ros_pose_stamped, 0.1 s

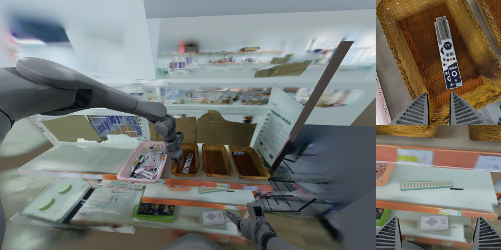R 300 -245 -35, 64 0 -77, 1 -100 0, 119. L 523 85 104, 17 -10 -98, -45 -89 1, 33. Base. Camera 54 24 676, 85 -1 -52, -2 -100 -2
right_pose: {position: {x: 0.2996, y: -0.2452, z: -0.0348}, orientation: {x: 0.940, y: 0.004, z: 0.340, w: 0.000}}
right_gripper: {position: 0.1186}
left_pose: {position: {x: 0.5232, y: 0.0854, z: 0.1043}, orientation: {x: 0.968, y: -0.229, z: 0.096, w: 0.027}}
left_gripper: {position: 0.0330}
base: {forward: 0.0000, left: 0.0000, turn_left: 0.000}

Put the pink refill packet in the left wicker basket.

right_pose: {position: {x: 0.2996, y: -0.2452, z: -0.0347}, orientation: {x: 0.941, y: 0.004, z: 0.340, w: 0.001}}
left_pose: {position: {x: 0.5219, y: 0.1237, z: 0.1302}, orientation: {x: 0.951, y: -0.288, z: 0.108, w: 0.033}}
base: {forward: 0.0000, left: 0.0001, turn_left: 0.000}
